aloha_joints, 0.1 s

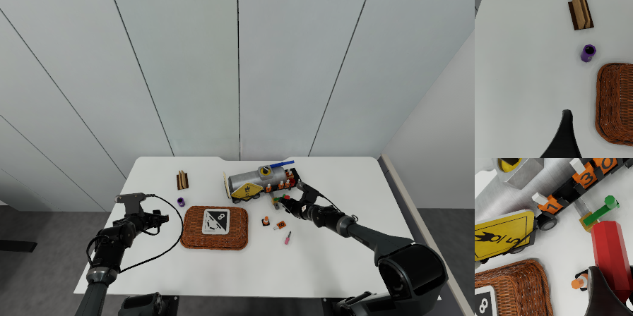R joints 21 90 -41 13 8 28, 344 -160 158, 56 31 -77, -21 -84 -50, 22. L joints 9 54 -37 -4 37 3, 257 342 255, 60 7 -79, 12 -99 0, 60. Camera -60 24 955, 63 2 -77, 1 -100 -2
[0.154, 0.936, -0.639, -0.073, 0.643, 0.052, 0.60, 0.360, 1.564, -0.715, 0.227, 0.136, 0.495, 0.22]

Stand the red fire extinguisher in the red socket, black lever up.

[0.154, 0.936, -0.639, -0.073, 0.643, 0.052, 0.60, 0.228, 1.621, -0.901, 0.443, 0.377, 0.650, 0.00]
